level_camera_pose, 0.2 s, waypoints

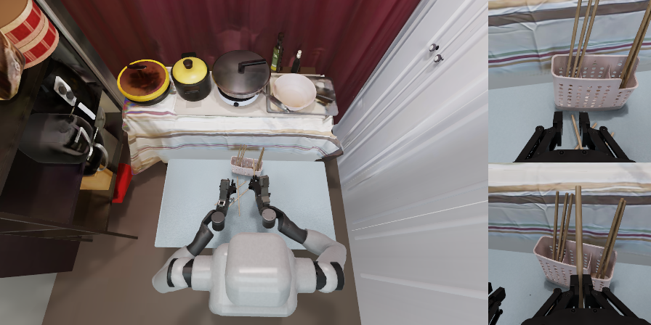R 75 1099 375, -18 41 89, 98 6 18, 5. L -54 1155 371, 17 44 88, 98 -1 -19, 18. Camera 1390, 2 92 38, 100 -2 0
R519775344482541589598506518005 L486789343517544588598499481018

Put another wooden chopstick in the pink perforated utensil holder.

R521762353482525595598507516000 L486805340511562578599498488017
